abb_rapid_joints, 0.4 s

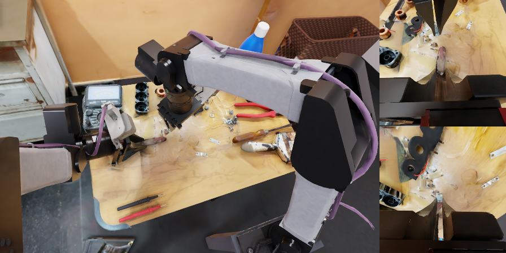R joints 29 118 91 -64 14 94, 343 -50 43, 10 -22 -97, -91 -42 0, 9. L joints -7 111 42 20 69 47, 323 40 18, 12 -96 -27, -99 -12 0, 19. Camera 92 72 554, 40 -28 -87, -30 -94 16
T_ROB_R: MoveAbsJ [28.8,117.8,91.2,-64.3,14.3,94.0], vmax, fine, tool0;
T_ROB_R: g_MoveTo 9.3;
T_ROB_L: MoveAbsJ [-7.3,110.9,41.9,20.1,69.1,46.9], vmax, fine, tool0;
T_ROB_L: g_MoveTo 18.8;

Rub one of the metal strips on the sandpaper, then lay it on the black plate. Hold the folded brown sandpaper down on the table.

T_ROB_R: MoveAbsJ [31.7,120.4,92.8,-65.0,11.1,100.9], vmax, fine, tool0;
T_ROB_R: g_MoveTo 0.0;
T_ROB_L: MoveAbsJ [-7.7,111.3,42.1,19.6,68.4,47.3], vmax, fine, tool0;
T_ROB_L: g_MoveTo 7.4;
